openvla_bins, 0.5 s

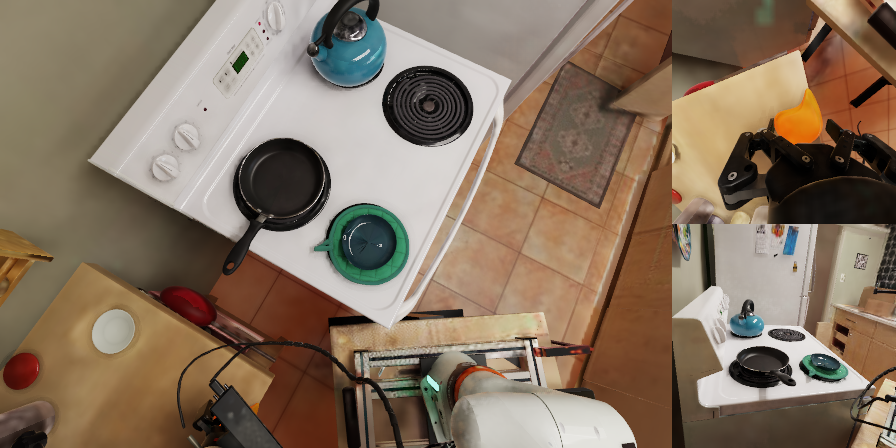R -216 421 665, -10 12 99, 65 76 -3, 89. Camera 749, 1 -22 -97

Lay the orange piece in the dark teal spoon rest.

129 129 128 128 128 128 252
